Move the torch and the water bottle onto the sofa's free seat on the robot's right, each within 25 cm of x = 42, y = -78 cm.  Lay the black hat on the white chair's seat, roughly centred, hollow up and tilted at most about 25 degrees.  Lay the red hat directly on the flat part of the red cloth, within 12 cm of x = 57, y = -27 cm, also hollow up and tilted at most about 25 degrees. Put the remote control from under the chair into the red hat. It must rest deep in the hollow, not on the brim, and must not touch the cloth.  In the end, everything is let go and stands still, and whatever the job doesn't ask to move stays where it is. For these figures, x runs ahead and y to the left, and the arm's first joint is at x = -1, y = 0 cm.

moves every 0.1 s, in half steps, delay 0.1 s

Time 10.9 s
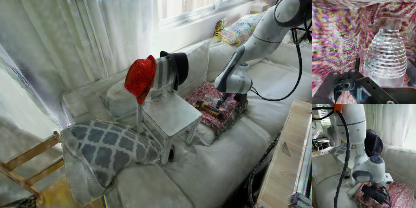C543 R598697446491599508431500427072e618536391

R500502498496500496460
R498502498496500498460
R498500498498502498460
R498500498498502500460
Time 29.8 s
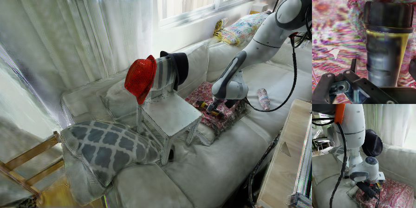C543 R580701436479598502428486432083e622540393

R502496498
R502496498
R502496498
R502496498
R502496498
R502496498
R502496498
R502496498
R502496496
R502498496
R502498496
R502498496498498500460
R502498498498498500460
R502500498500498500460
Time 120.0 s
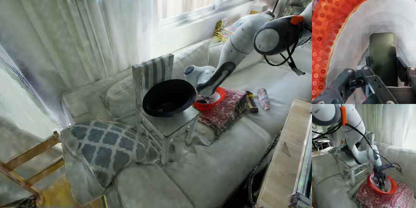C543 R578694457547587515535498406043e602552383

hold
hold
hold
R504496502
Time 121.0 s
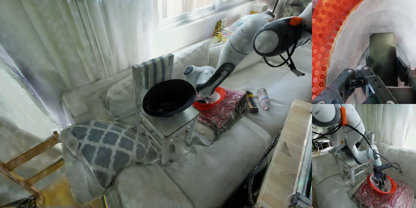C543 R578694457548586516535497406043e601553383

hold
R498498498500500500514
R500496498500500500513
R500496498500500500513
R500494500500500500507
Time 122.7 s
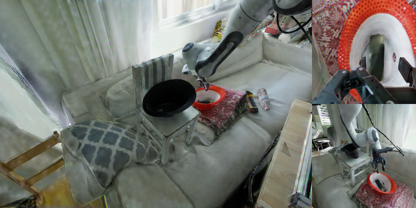C543 R569662456539591514534500406055e604523383

R495490450484506557500
R484488443484504559500
R465480426486502559500
R452472413486502557500e587452508
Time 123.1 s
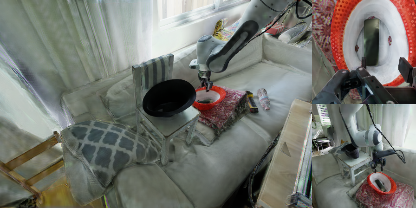C543 R568662451514599506529502404055e617515386

R445464404488502553500e574454503
R443458402489502549500
R450458409493502543500
R452456411495502540500
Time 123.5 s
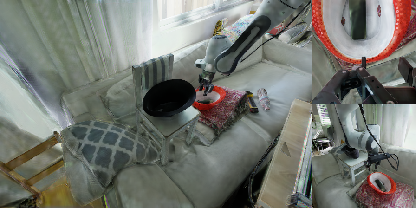C543 R561660439489599499525502403055e627511388

R452454413495502540500
R454454417495500538500
R452450417495502540500
R450450417495502540500
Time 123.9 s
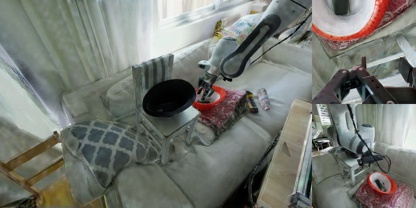C543 R554657426472596495523502403055e634510389

R450452421495502540500
R446454422493502543500
R445456424493504545500
R445456430495504544500
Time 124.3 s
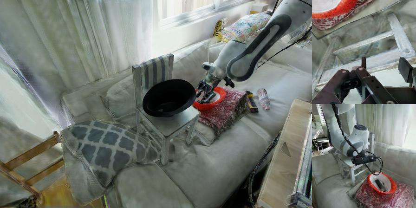C543 R548652414457590491521500402055e642511390

R448458439497504540500
R452458449499504536500
R455458463500502532500
R462460475502502526500
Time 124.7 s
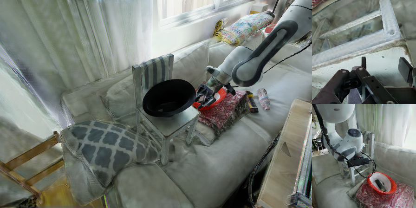C543 R543650403444582488518498402055e649516392

R467462484504500524500
R469462488506500522500
R471462490506500522500
R473462492505500520500
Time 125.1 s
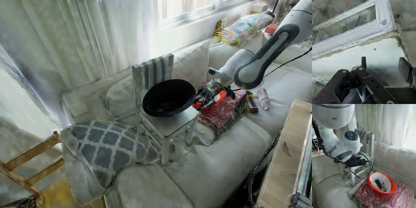C543 R541649399439578487518497402055e651520393

R473462492505500520500
R476462494505500520500
R476464496505500520500
R480464501507500518500
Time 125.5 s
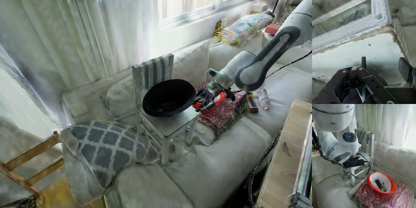C543 R539648396436576486517497402055e653522393

R482466507507500516500
R483466509507500514500
R483466511509500511500
R483466511509500511500
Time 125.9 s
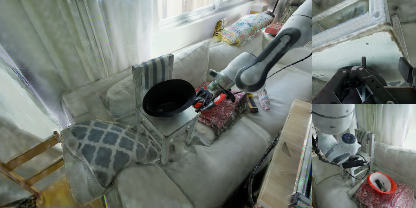C543 R538648395434574487517497401055e654524393

R489472509507500510500
R494482504502500506500
R498492502
hold
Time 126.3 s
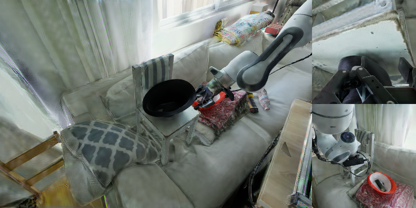C543 R537644397431572489517501402055e655524393

hold
hold
hold
hold
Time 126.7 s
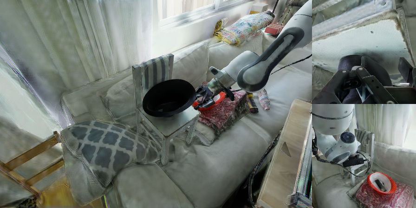C543 R537644396431571489517501401055e656524393

hold
hold
R498506502502500500460
R496512502500500500460
R494516500500500500460
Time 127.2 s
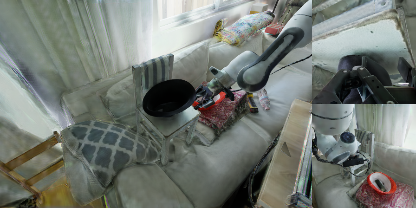C543 R537644396431571489517501401048e656524393

R492520501502500500460
R492526503502500500467
R492526505502500498476
R492528507502500498486
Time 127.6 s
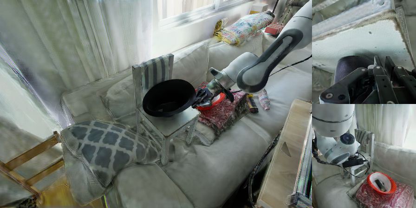C543 R536645395430571488517500401009e656526394

R490530507
R492528507
R492530507
R492530507
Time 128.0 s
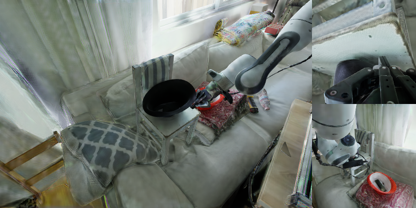C543 R535647395430571488517500401000e655528394

R492528507
R498528506
R504526506
R504522506
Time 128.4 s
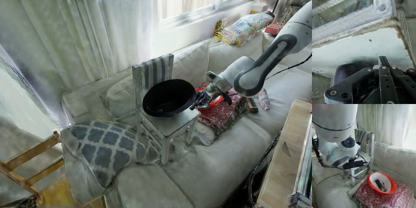C543 R535650395430571488517500401000e654530395

R508522505
R510522505
R508520505
R510520505
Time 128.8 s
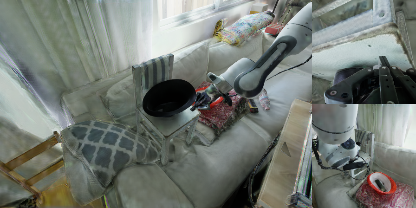C543 R536651395431571488516500401000e654531395

R512520505
R510518505
R512518505
R515518507
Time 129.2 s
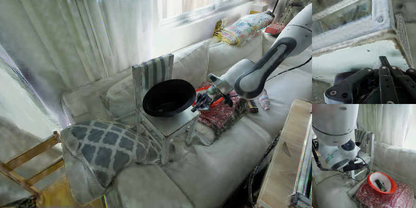C543 R537653395431571488517500401000e654532395

R513516507
R515516507
R514518505
R512516505
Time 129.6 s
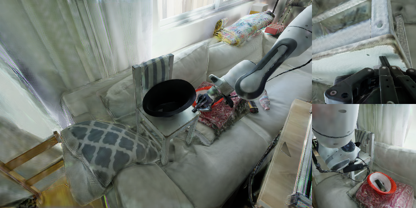C543 R538654395431572488517500401000e655533395

R514518505
R516518505
R514516505
R516520505
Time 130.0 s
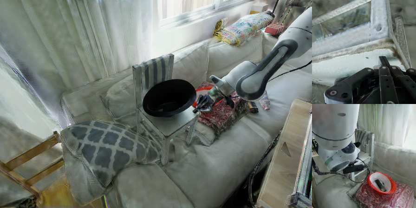C543 R539655395431571488517500401000e656534395

R520522505
R518522505
R516520505
R512518503
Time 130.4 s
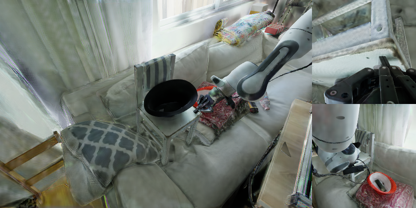C543 R540656395431571489517500401000e657534395

R510516503
R508514501
R500500500
R500500500
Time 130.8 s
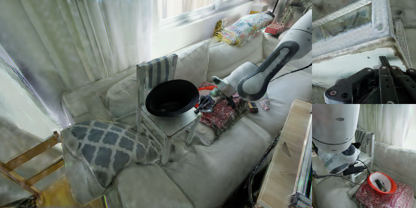C543 R541657395431571489517500401000e658535395

hold
hold
hold
hold
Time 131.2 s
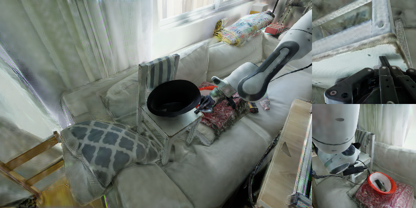C543 R541657395431571489517500401000e658535395

hold
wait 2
R508486499500500500540
R516474497500500500540
R530458492500500500540
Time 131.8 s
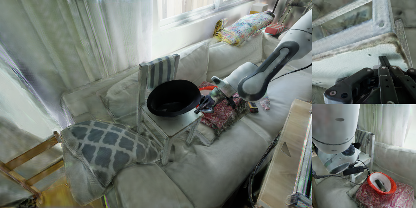C543 R541657395431571489517501401006e658534395

R541446487498500500540
R555432480498500498540
R564426473498500498540
R570424465498500496540
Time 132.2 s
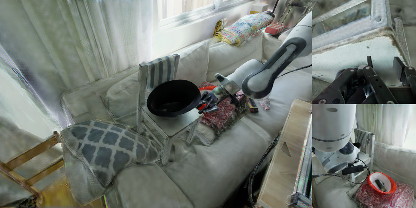C543 R545651395430570490516502401043e662531393

R571424459498498496540
R556444466498498496531
R538462475498500494522
R525478482498500494512
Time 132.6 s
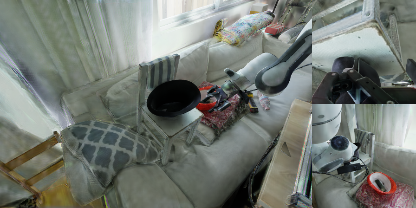C543 R552643391429570490516502401080e669523390

R513486487
R510488493
R508490495
R508492497
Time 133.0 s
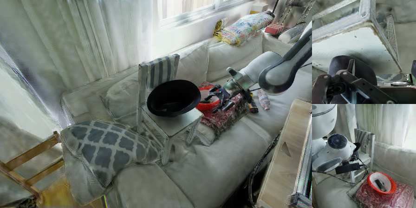C543 R554642390430570490517502401089e670520389

R506494498
R506496498
hold
hold
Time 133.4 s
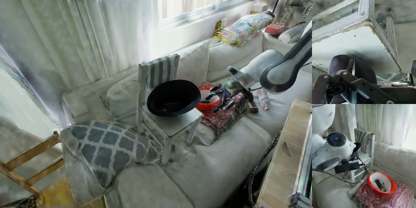C543 R554640390431571490516501401089e670518388

hold
hold
hold
hold
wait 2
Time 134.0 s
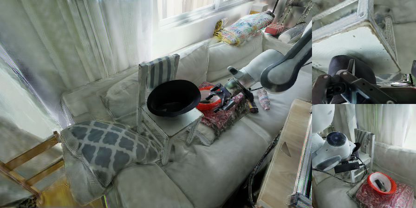C543 R555640389431572489516501401089e670518388

hold
hold
hold
hold
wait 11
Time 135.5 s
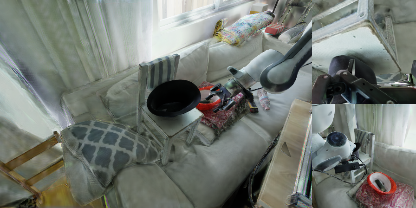C543 R555641390431571489516501401089e670518388

hold
hold
hold
hold
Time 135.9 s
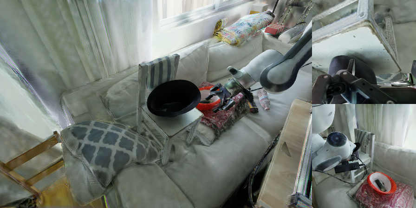C543 R555641390431571489516500401089e670518388

done
